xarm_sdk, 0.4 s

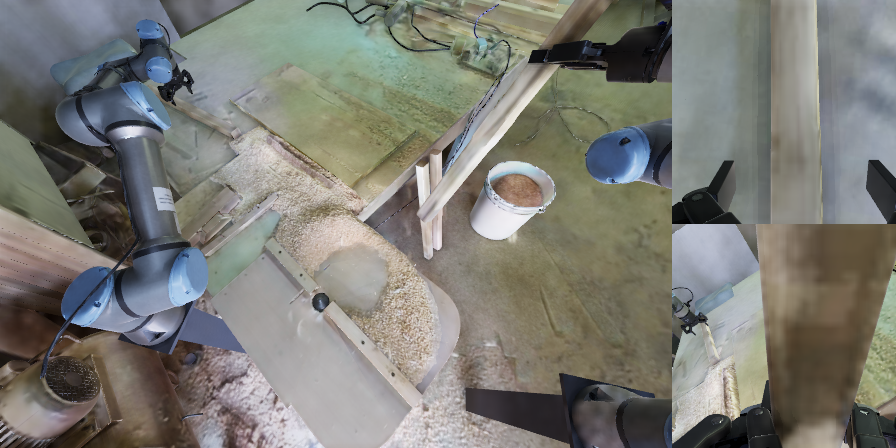R 585 -292 386, 59 72 -36, 57 -69 -45, 39. L 858 922 51, 13 31 -94, 92 -40 -1, 87. Camera -21 -56 716, 47 21 -86, 22 -97 -11
right.set_servo_cartesian([585.4, -292.1, 386.3, -128.8, -54.6, -6.0])
right.set_gripper_position(382)
left.set_servo_cartesian([857.7, 922.3, 50.8, -179.7, -19.7, 66.5])
left.set_gripper_position(847)

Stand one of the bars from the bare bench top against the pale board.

right.set_servo_cartesian([661.8, -249.4, 260.8, -140.6, -57.7, 8.0])
right.set_gripper_position(191)
left.set_servo_cartesian([857.8, 922.2, 51.0, -179.7, -19.7, 66.5])
left.set_gripper_position(850)
